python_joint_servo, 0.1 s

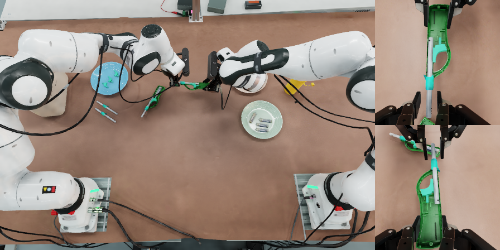R joints 16 37 28 -113 38 167 -86, 497 -34 78, 5 56 -83, 100 -9 0, 38. L joints 2 39 -41 -108 25 142 38, 511 105 92, 0 -19 -98, -100 -1 1, 30. Camera -40 44 1050, 33 1 -95, -2 -100 -2
right.servo_j([0.278, 0.654, 0.489, -1.970, 0.664, 2.913, -1.499])
right.gripper.move(0.038)
left.servo_j([0.027, 0.688, -0.708, -1.883, 0.438, 2.481, 0.657])
left.gripper.move(0.030)

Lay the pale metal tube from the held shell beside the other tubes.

right.gripper.move(0.000)
left.servo_j([0.017, 0.675, -0.697, -1.891, 0.447, 2.477, 0.644])
